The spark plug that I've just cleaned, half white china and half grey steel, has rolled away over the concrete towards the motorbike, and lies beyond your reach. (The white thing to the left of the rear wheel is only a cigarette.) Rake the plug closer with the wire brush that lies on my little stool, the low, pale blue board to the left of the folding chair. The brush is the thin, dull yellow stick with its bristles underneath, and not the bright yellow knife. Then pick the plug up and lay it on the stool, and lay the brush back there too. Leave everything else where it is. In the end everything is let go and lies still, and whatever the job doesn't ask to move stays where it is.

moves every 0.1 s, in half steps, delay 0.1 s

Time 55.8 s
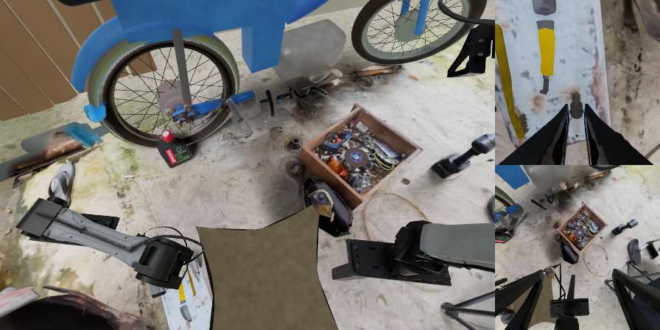C560 R595573334506588546599499488098 L411743263510596473406500465036

L505498498
L505498498
L506498496
L516478494497500497500
L526456490496500494500
L531434505
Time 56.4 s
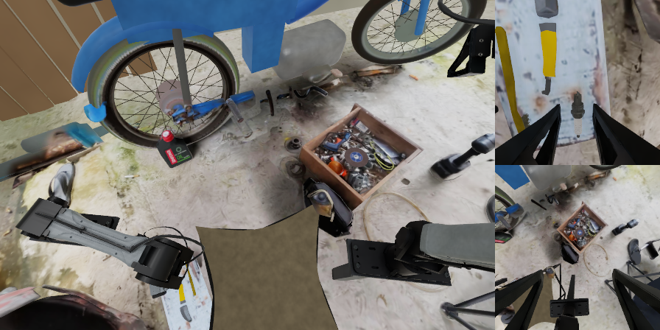C560 R595573334506588546599499488098 L412742263511595472406501465048

L528424521499500497500
L521432536
L516442538500506500500
L509454534498510499500
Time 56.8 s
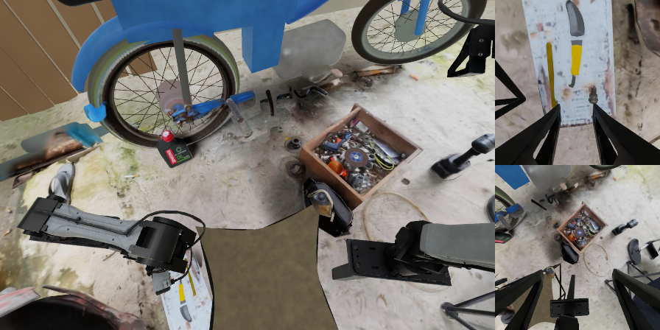C560 R595573334506588546599499488098 L419731267515595474408504462048

L503458528497510501500
L498468519496510500500
L497474512496510500500
L492484503496508500500
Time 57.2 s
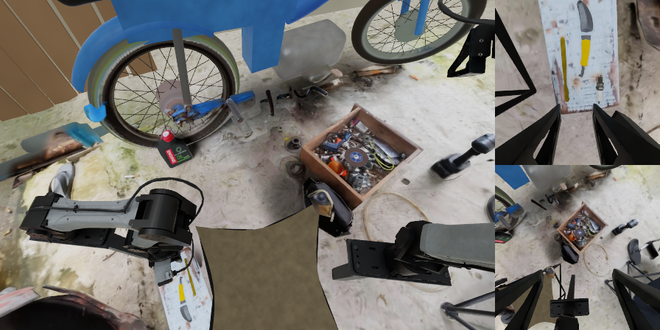C560 R595573334506588546599499488098 L422725272515596475407504463048

L488488497496506500500
L486492496495504502500
L486494496495504502500
L489494495
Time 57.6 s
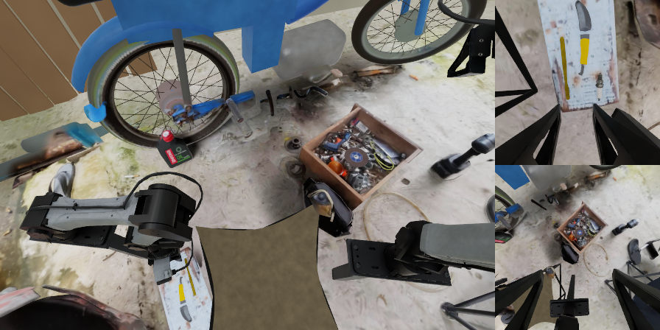C560 R595573334506588546599499488098 L421724273514596474407504465048

L489494495
L489494495
L489494495
L489494495
L489494495
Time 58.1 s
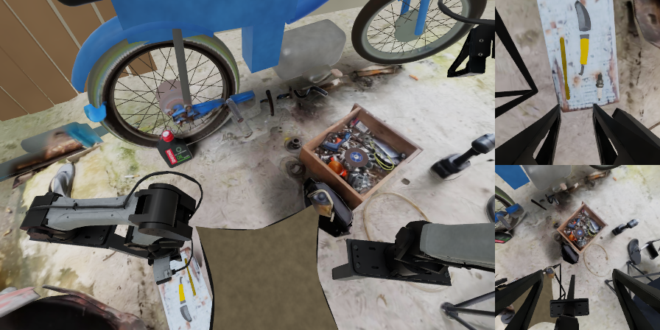C560 R595573334506588546599499488098 L421724273514595474406505465048

L490496498
L495496498
hold
hold
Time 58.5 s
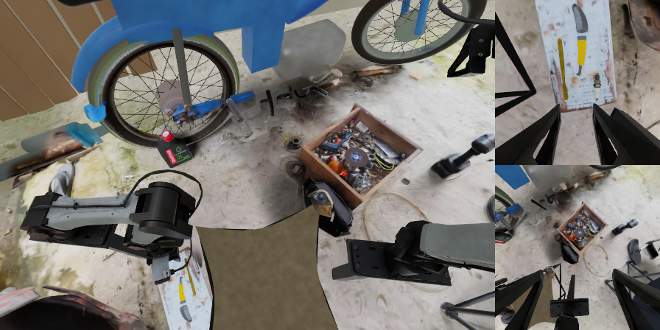C560 R595573334506588546599499488098 L420724272514595472406503466048

hold
hold
hold
hold
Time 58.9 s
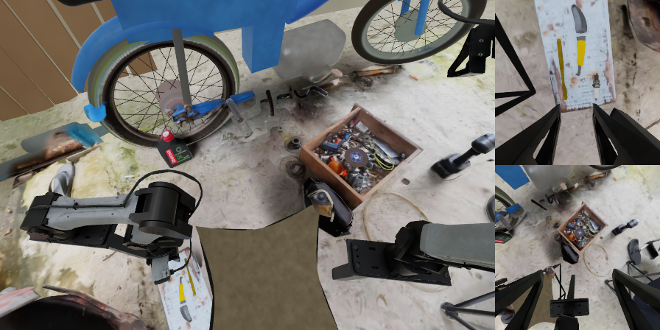C560 R595573334506588546599499488098 L420724272513595472406503466048

hold
hold
hold
hold
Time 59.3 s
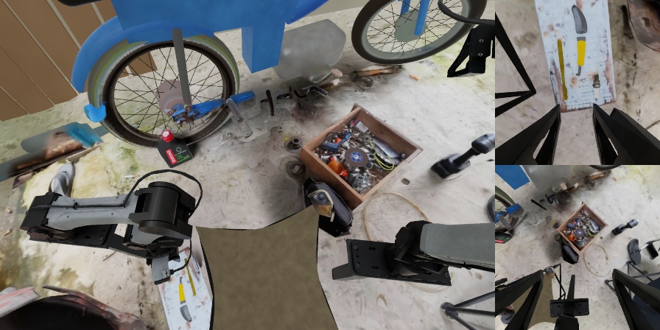C560 R595573334506588546599499488098 L420723272514595472406503466048

hold
hold
hold
hold
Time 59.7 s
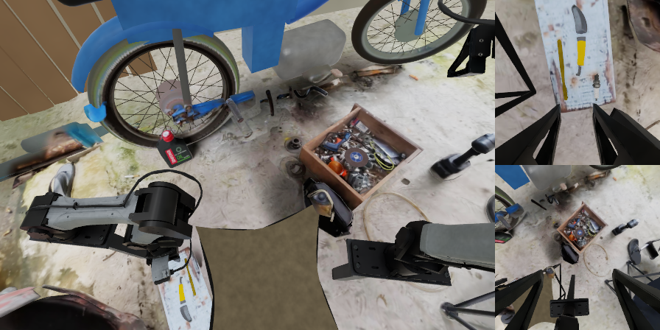C560 R595573334506588546599499488098 L420723272514595472406503466048

done
